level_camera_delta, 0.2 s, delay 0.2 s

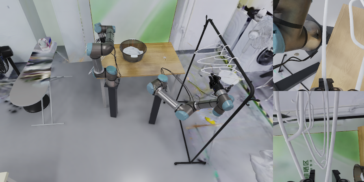R 691 959 1028, -14 -3 99, -7 100 2, 30. L -251 1254 1678, 37 84 -39, -43 53 73, 7. Camera 1539, 5 76 65, 100 -7 0

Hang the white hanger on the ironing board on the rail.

R500500500500500500499 L664446485523540470493
